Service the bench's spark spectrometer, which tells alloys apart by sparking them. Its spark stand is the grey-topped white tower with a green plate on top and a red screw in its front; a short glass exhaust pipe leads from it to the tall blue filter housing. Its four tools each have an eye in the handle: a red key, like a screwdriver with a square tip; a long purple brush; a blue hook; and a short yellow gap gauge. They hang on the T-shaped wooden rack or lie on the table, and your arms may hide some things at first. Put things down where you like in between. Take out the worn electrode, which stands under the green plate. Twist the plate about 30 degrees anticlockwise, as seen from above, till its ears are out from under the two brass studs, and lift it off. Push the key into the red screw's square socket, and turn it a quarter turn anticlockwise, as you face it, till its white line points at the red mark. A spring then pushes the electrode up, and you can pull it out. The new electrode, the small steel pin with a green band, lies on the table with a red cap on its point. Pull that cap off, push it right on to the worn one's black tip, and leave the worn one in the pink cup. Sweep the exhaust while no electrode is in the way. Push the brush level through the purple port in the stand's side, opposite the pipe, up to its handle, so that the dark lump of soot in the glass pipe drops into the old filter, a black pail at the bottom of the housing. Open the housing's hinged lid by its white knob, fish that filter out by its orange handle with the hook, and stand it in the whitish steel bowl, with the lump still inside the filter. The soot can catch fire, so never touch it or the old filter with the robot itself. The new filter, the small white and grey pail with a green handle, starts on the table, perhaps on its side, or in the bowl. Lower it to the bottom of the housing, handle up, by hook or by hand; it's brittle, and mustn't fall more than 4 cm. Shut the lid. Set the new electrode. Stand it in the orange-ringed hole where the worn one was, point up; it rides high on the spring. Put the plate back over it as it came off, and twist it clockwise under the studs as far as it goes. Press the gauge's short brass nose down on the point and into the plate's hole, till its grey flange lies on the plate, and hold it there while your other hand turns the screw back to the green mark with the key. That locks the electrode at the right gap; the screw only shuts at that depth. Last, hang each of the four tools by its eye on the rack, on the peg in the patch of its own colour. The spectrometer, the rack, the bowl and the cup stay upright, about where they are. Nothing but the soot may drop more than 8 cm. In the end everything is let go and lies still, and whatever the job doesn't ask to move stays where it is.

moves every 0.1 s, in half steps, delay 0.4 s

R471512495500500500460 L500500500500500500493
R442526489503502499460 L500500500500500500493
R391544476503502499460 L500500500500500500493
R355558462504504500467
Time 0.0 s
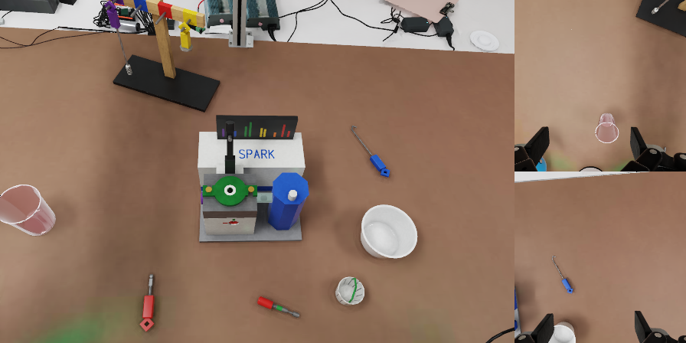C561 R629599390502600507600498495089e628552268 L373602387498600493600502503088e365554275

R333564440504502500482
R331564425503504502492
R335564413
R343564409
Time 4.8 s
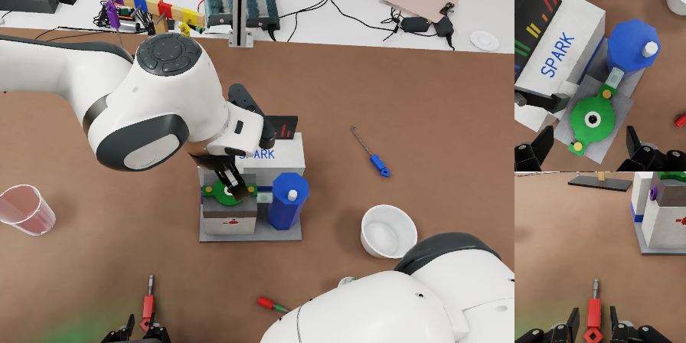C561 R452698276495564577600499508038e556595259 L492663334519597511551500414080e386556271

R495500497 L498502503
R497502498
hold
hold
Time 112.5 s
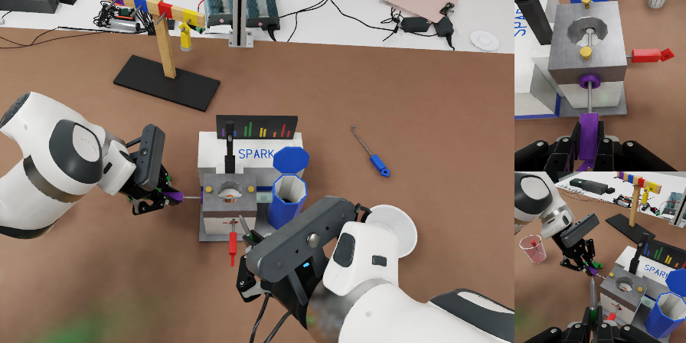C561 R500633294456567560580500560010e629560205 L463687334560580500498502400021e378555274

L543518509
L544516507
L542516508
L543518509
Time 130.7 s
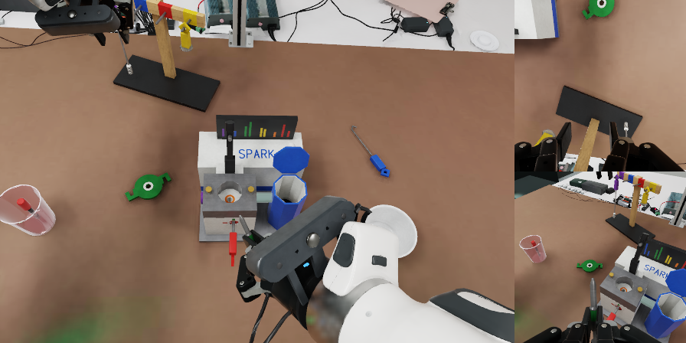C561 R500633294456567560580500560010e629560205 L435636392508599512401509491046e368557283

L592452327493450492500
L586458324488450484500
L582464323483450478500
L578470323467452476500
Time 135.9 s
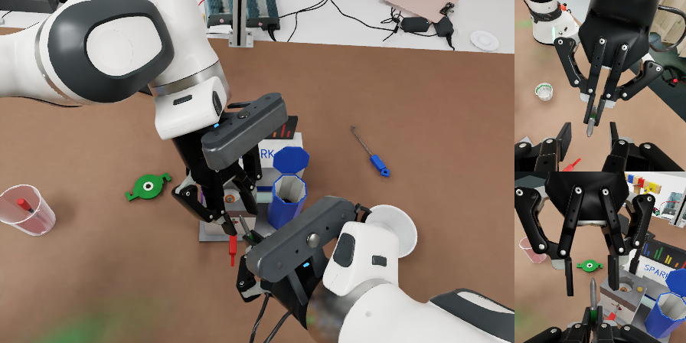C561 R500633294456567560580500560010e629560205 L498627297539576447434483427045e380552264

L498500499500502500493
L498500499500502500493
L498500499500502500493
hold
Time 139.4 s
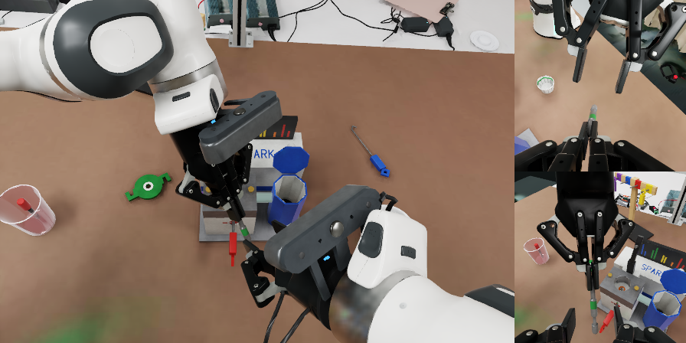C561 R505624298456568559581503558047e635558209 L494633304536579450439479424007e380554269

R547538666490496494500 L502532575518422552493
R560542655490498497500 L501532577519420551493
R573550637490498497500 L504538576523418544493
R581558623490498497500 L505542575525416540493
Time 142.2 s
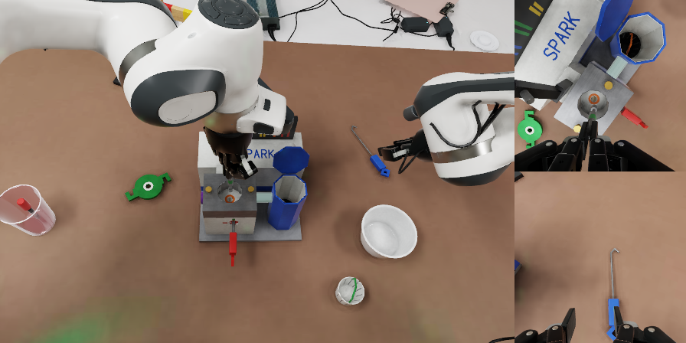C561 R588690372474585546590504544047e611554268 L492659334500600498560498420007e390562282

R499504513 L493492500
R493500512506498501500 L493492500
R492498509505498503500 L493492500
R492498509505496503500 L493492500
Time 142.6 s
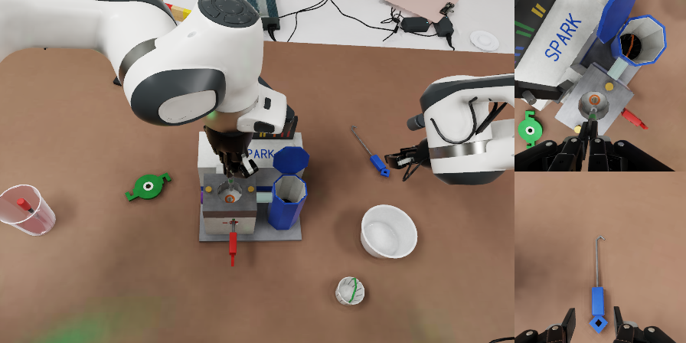C561 R594696372478586546591501542047e606556271 L492658335500600498560498420007e390562282

R495500509 L494494499
R495498509 L494494499
R495498509 L495496497
R495500509 L493498496
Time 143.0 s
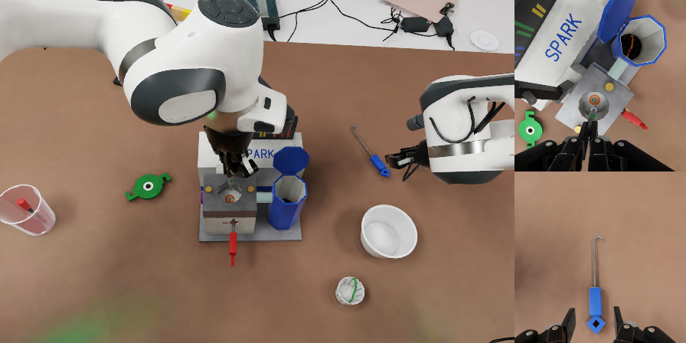C561 R594696372479586547591500542047e605557272 L492658335500600498560499420007e390562282

R493500508 L493500496
R493500508 L493500496
R493500508 L493500496
R495500509 L492500498
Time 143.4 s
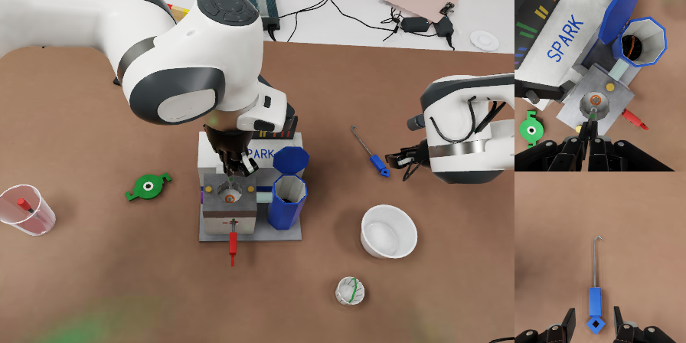C561 R595696372478586547591500542047e605557272 L492657335500600499561499420007e389561282

R495500509 L492500498
R496500507 L495502497
R496500507 L495502497
R496500507 L495502497
R496500507 L495502497
R497500505 L495502497
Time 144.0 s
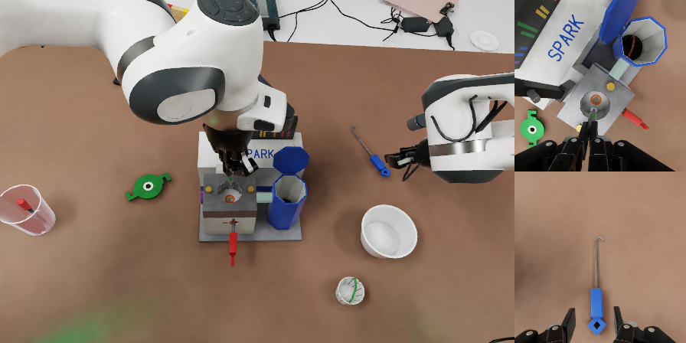C561 R594696373477585547591501542047e605557272 L492657335500600499561499420007e389561282

R497500505 L495502497
R497500505 L495502497
R497500505 L497502498
R497500505 L497502498
R497500505
R497500505
R498502503
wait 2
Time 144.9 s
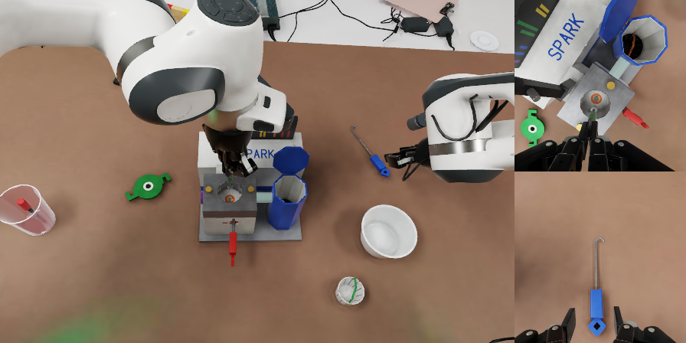C561 R594696373477585547590501543047e605557272 L492657335500600499561500420007e389561282

hold
hold
hold
hold
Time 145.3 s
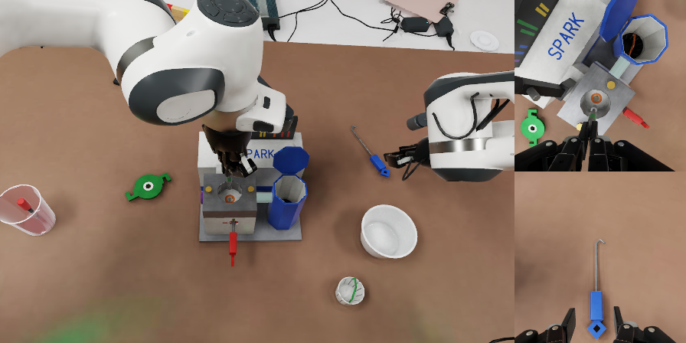C561 R594696373477585548590501543047e604557272 L491657335499600499561500420007e389561281

R499524513496500495491 L505512503501500498493
R497546529493500492491 L507526504502500497493
R495570536493502492492 L507534504
R494584538493504492500 L507536504
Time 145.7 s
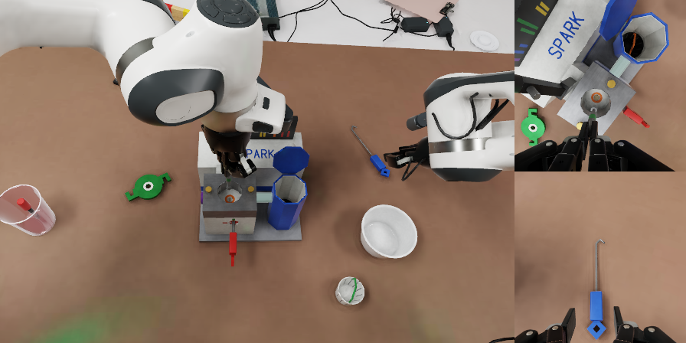C561 R594696373477585548590500543047e604557272 L491657335499600499561500420007e389561281

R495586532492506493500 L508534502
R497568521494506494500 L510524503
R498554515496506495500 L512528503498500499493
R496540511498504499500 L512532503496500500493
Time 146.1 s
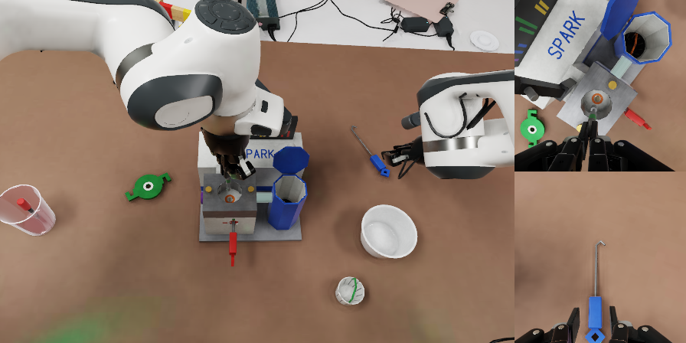C561 R593701377477585547589499545037e597561276 L491660335500600500561500420007e389561281

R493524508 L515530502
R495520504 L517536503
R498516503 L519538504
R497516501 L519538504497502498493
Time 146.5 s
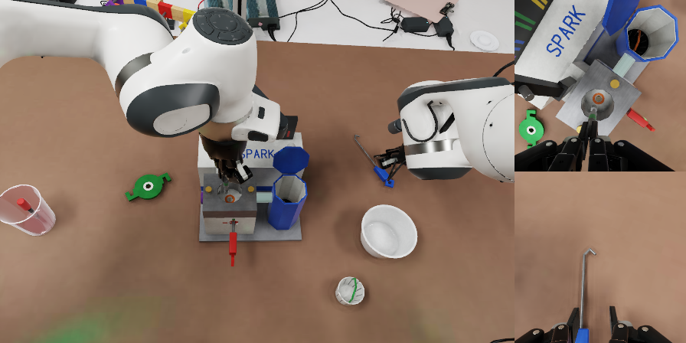C561 R592711380481587546590497544037e587569280 L489663335499600500561501421007e389561282

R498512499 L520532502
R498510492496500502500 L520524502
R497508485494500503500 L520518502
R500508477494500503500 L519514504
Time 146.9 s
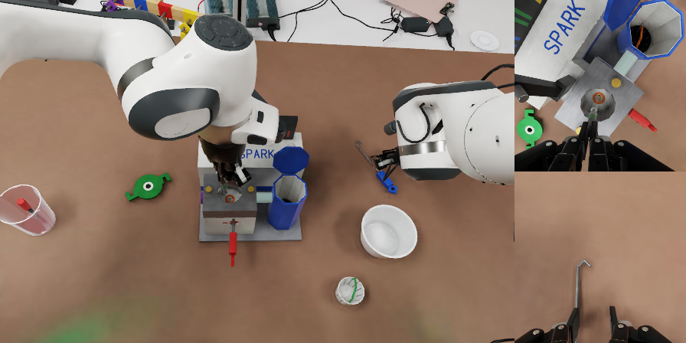C561 R592713381481586546590497544037e585571282 L489666334498600500561501420007e390562283

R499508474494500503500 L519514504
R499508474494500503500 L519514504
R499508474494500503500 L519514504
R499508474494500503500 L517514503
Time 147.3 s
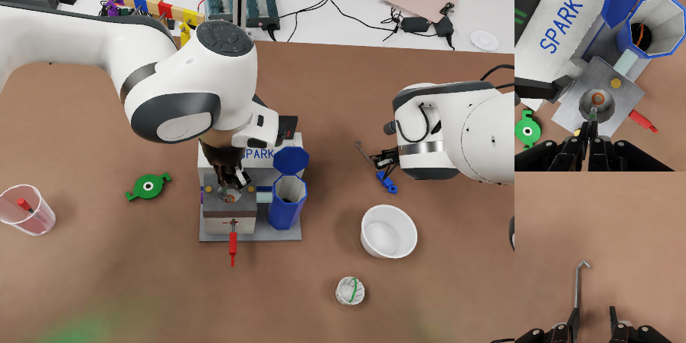C561 R591713382480586546590497544037e584572282 L489667334498600499560501420007e390562283

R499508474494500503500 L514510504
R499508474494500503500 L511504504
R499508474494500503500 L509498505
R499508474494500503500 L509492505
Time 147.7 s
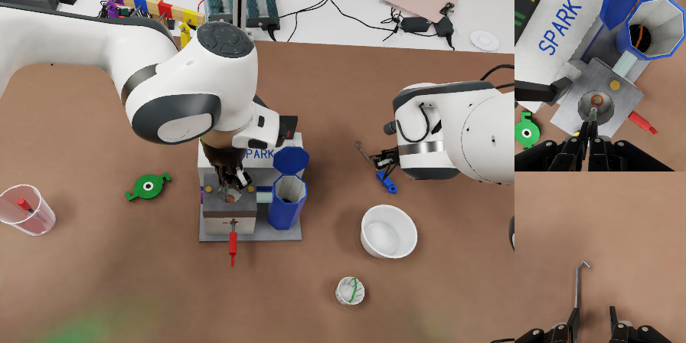C561 R591713382480586546590497544037e584572282 L490668334499600499560500420007e390563284

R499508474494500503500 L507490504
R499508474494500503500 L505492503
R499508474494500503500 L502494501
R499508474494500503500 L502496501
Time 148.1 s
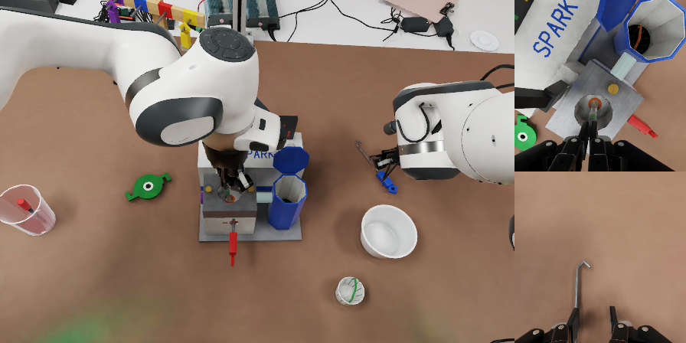C561 R591713382480586546590497544037e584572282 L491670334499600498560499420007e391564285

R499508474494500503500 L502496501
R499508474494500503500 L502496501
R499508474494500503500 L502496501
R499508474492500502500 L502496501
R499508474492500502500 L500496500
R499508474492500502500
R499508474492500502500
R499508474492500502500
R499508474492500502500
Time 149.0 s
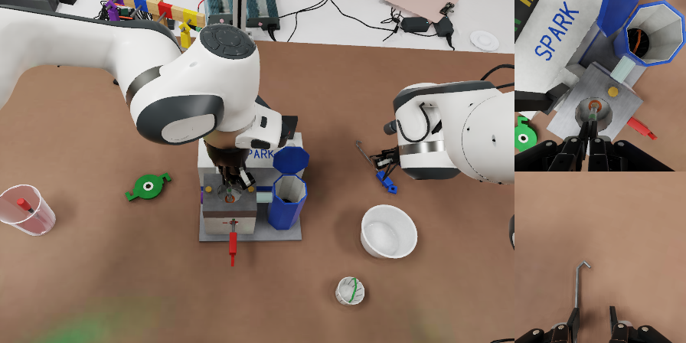C561 R591713382480586546590498544037e585572282 L492669335500600499560499420007e391564285

R501488478495500501500 L501504498496500502493
R503470479 L504508500
R507444465498500503500 L509514501
R509418452503502506500 L508516502
R509418449502502508500 L504514500
R508416431500500507500 L502516501
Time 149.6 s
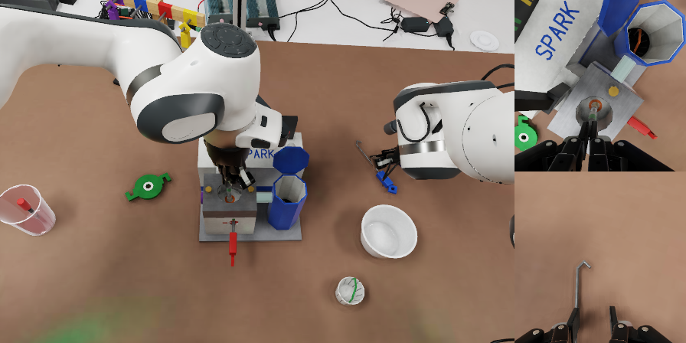C561 R591713382480586546590498544037e585571282 L491669335499600498560499420007e391564286

R509422417497498505500 L502518501
R507442425496496502500 L502514501
R504448421494496503500 L503518502
R507456425494498503500 L503520502
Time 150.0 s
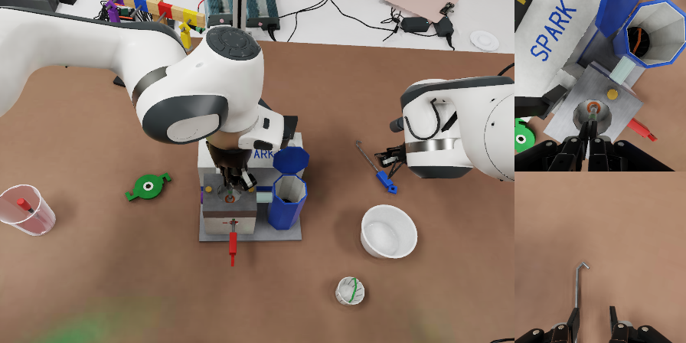C561 R593706379480585548591498542037e591566278 L492671335498600497560499420007e392566287

R507460432495500501500 L503518502
R506468434495500501500 L502520501
R505472440495500501500 L502520501
R503478446 L502520501
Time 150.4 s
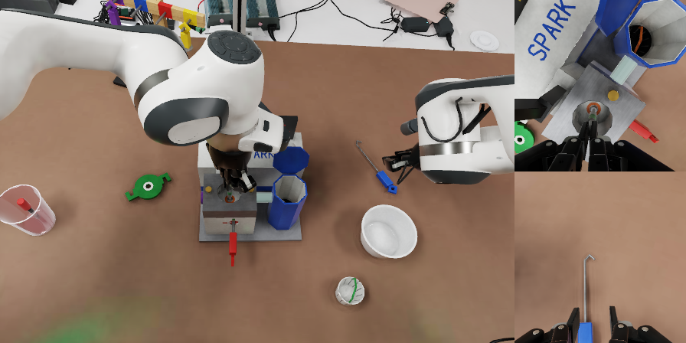C561 R594701372480586547591498542037e599560274 L492673335498600497560499420007e393566288

R504480454 L502518501
R502480464 L502520501
R502480473 L502522501
R500480479 L500522500
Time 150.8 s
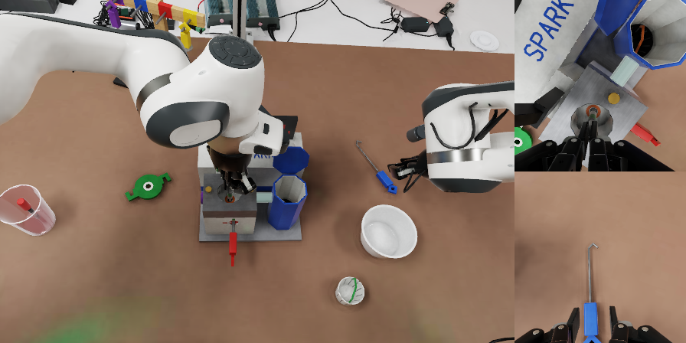C561 R596699366481587546591498542037e605556270 L492675335498600496560498420007e393567289

R501480482 L500520500
R500480484 L498514499
R500480484 L497508498
R500480484 L497504498505500496493
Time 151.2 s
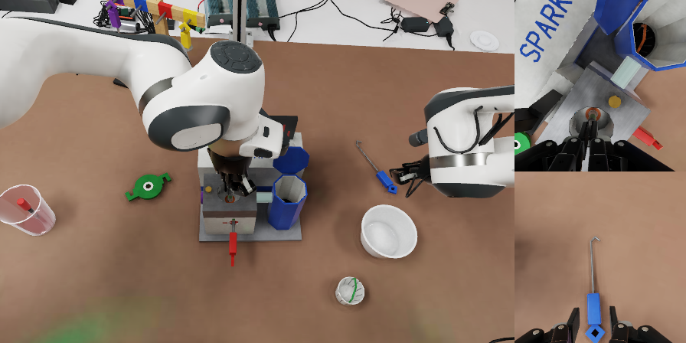C561 R596699363481587545591499541037e607555269 L492678335497600496560498420007e394568290

R500480484 L497504498505500496493
R500480484 L497504498505500496493
R497482485 L497504498505500496493
R494482490 L497504498505500496493
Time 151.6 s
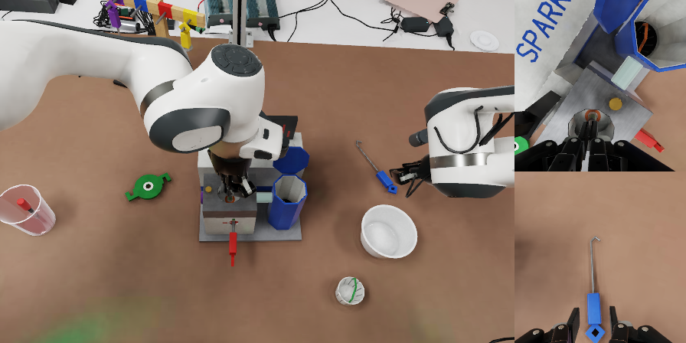C561 R596699363480587545591499541037e607555269 L492679335497600496560498420007e394569291

R494486494 L497502498
R496490500 L497500498
R497492501 L497498498
R496494502 L497498498
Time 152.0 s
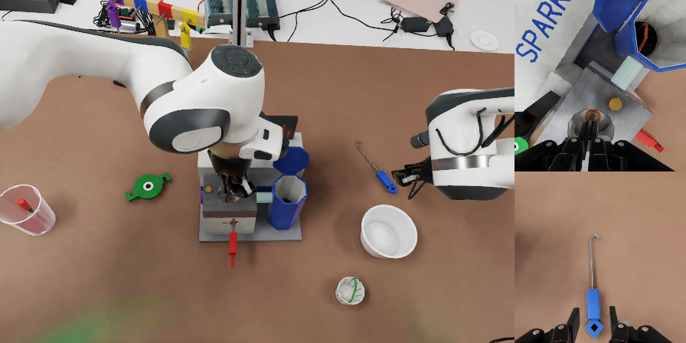C561 R597698361481588544591499542037e609554268 L492679335497600496560498420007e394568290

R496494502 L497496498
R496494502 L497496498
R496494502 L497496501
R496494502 L497496501
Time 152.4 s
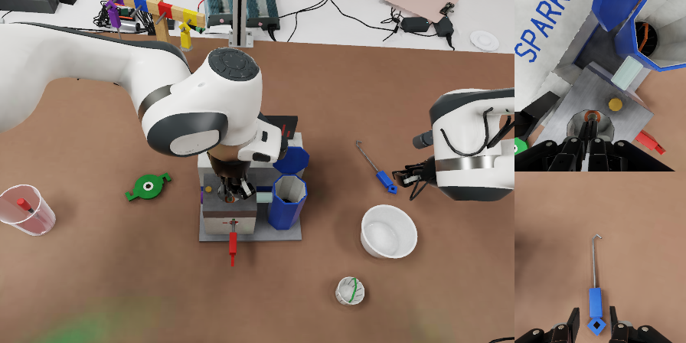C561 R596697360480587544591499542037e611553268 L492680335498600497560499420007e394568290

R495494504 L497496501
R495494504 L497496501
R496494502 L497496501
R496494502 L497496501
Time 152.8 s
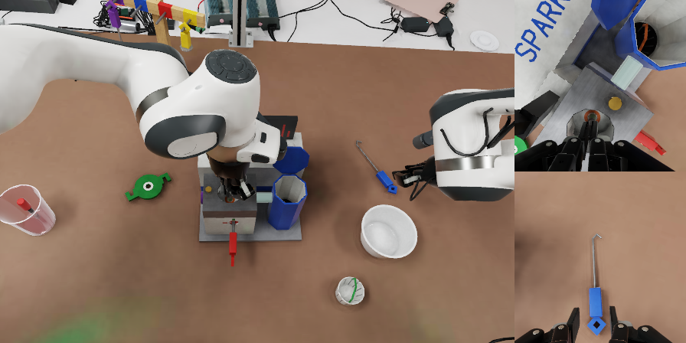C561 R596697360480587544591499542037e611553267 L492680335499600498560499420007e393568290

R496494502 L498496499
R496496502 L498496499
R496496502
R496496502
R496496502
R496496502
R496496502
R496496502
R496520514499498502500 L498500499497498501517
R494544526 L498500499497498501517
R490576533500494500500 L498500499497500501517
R494606543499494497500 L499500497497500501506
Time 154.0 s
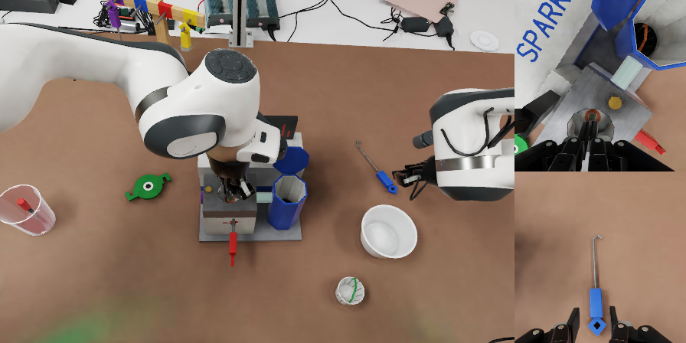C561 R596697361480587544590499543037e611553267 L492680335499600498560499420007e393567289

R502608548500496493500 L502472489494500499500
R509600549502500489500 L501444482489500498500
R509584544503500488500 L473420491495496497500
R506568538503500490500 L441404503499494497500
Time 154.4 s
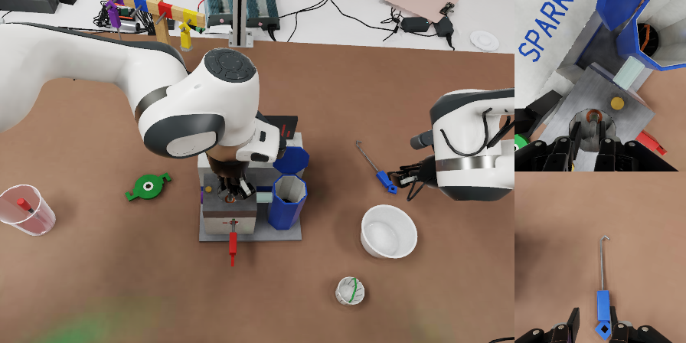C561 R593699360475587543589504545037e609555269 L492680335499600498560499420024e393567289

R502548529504500493500 L397434521506488494500
R504532521 L363472533511482493500
R503524518 L341524535511476493500
R502522517 L334558531512474491500
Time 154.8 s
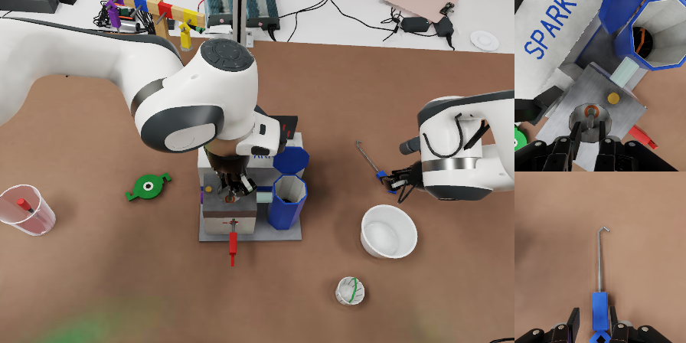C561 R593709363476588541589503546037e596561274 L492674335501600497563497423024e391565286

R502522517 L338582528513474494500
R502522517 L344594530515476495500
R502522517 L372596525513478494500
R502522517 L396598523511480493500
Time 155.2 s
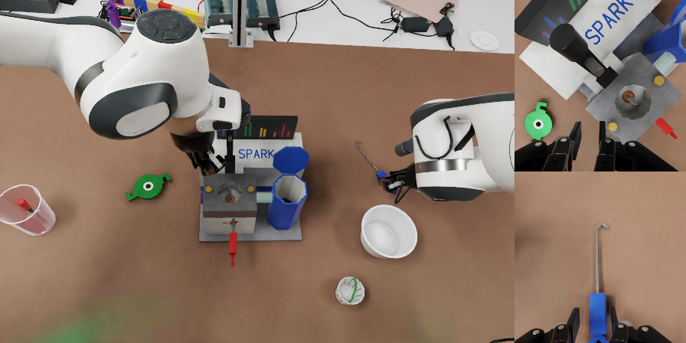C561 R593712364478588541589501546037e592563275 L472669343506600505574499433024e382557276

R504522516 L418588517508482493500
R508522514 L434580515507484495500
R509520508 L455570511504488498500
R507514504 L469564510504490498500
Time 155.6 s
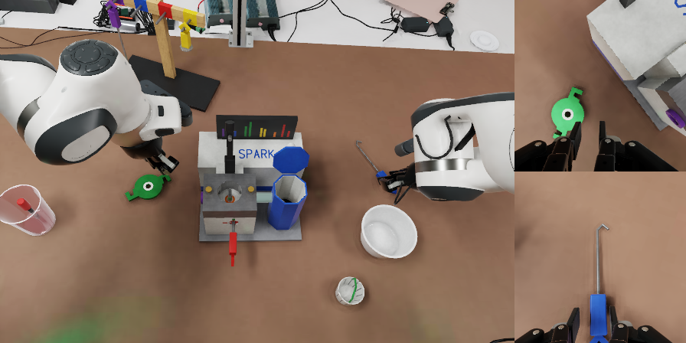C561 R593711365477588542589501546037e592564275 L450683350510599514583500444024e377554272

R505510503 L488548505
R503508502 L503536499
R504506500 L513524494
R504506500 L516518493
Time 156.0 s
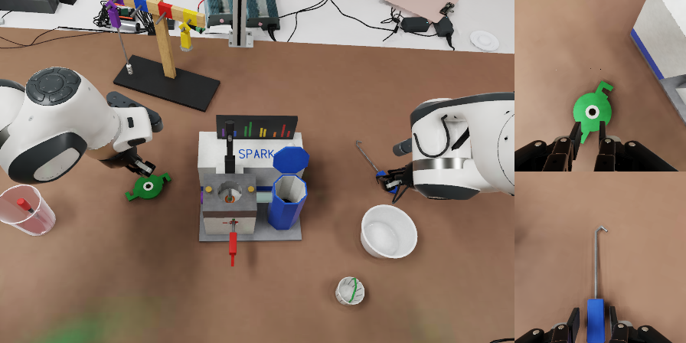C561 R593713366478587543589500546037e590565276 L440691352510598519588500452024e376555274

R504506500 L516516493497506501500
R504506500 L513516494496506502500
R504506500 L513516494496504502500
R504506500 L512516495496504502500
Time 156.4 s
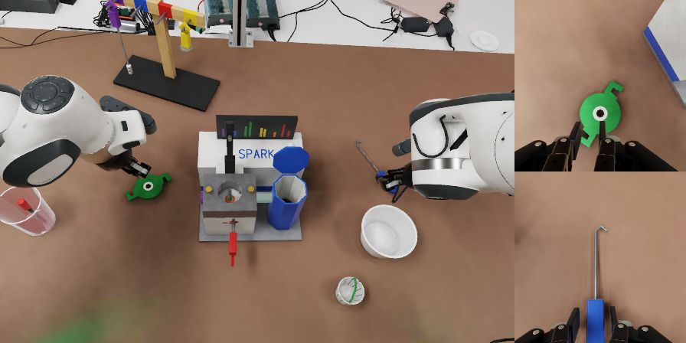C561 R593713366478588543589500546037e590565276 L438694353511597521589500455024e375556277

R504506500 L512516495496504502500
R504506500 L512516495496504502500
R503506502 L512516495496504502500
R502504501 L512516495496504502500
L512516495
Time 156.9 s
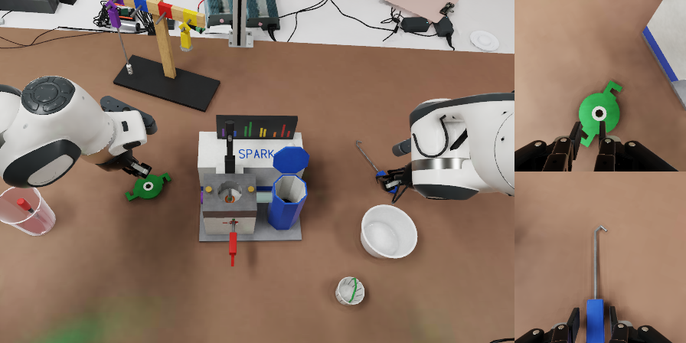C561 R593713366478587543589500546037e590565276 L438694353511597521589500455024e376556277

L511514497
L511508502
L507504504
L506500506
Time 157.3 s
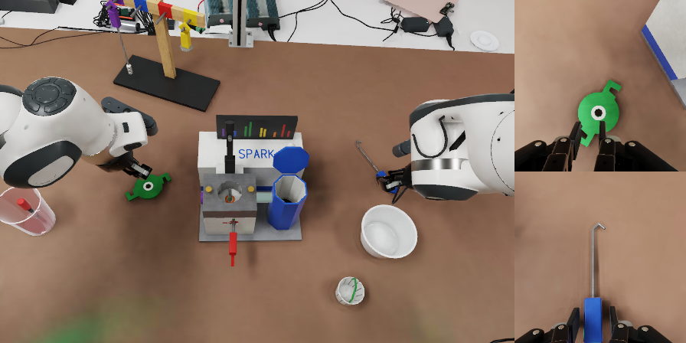C561 R594714366479588543589499545037e589566277 L438695352510597520589500454024e376556278

L504500505
L504500505
L504500505
L504500505
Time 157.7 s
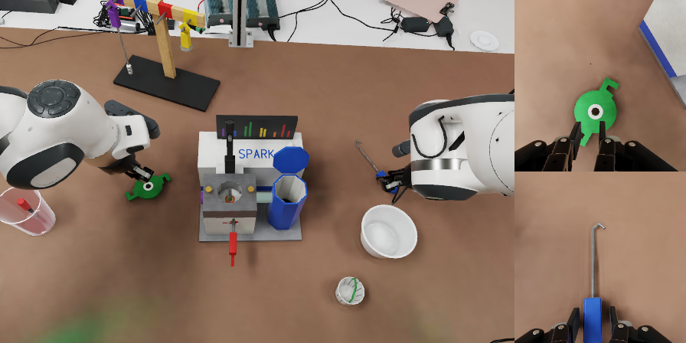C561 R594714366478588543589500546037e589566277 L439696352510598519588500453024e376556279

L504500505
L505500503
L505502503
L504502500
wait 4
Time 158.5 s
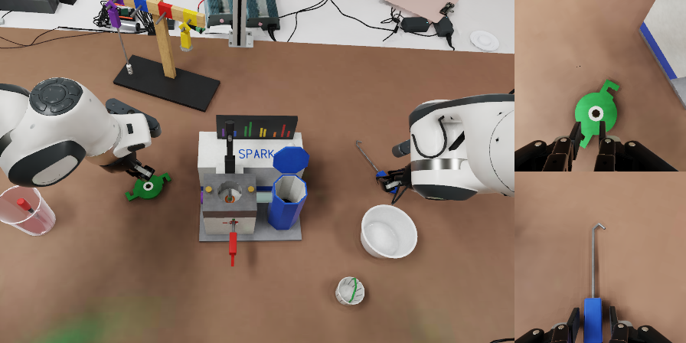C561 R594714366478588543589500546037e589566277 L439696353510598519588500453024e376556279

R500498500499498502463 L502518504503500499540
R500498500499498502463 L502536508503500499540
R500498500500498500465 L504552514503500499540
R503498499500498500481 L505562515502500497540
R503498499500498500481 L507566516500500496532
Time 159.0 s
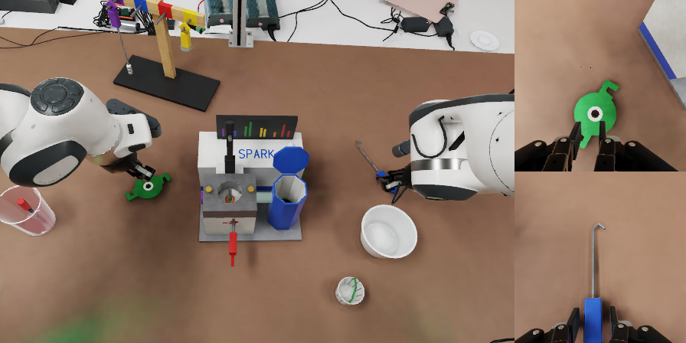C561 R593714366478588543589500546036e589566277 L439696352510598519588501453026e376557280

R503498499500500500481 L508566514500500496519
R502462492499498502490 L508558514500500496506
R502428485 L508552514
R495382481499496502490 L509540512
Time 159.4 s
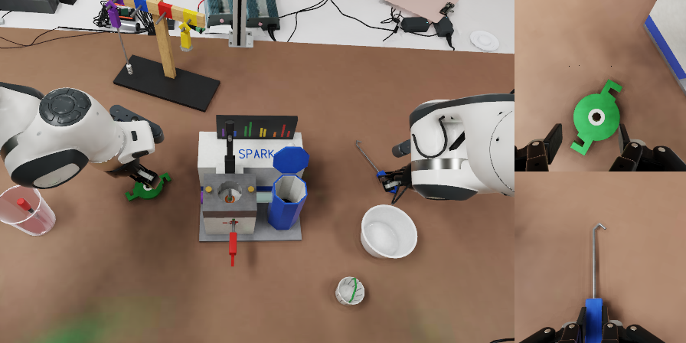C561 R593714366478588543589500546020e589566277 L439702353508598520588502453071e378559285

R485344475 L507532511
R478348466498500508490 L506518506
R475368460497500512490 L503508502499502497500
R480400458497500512490
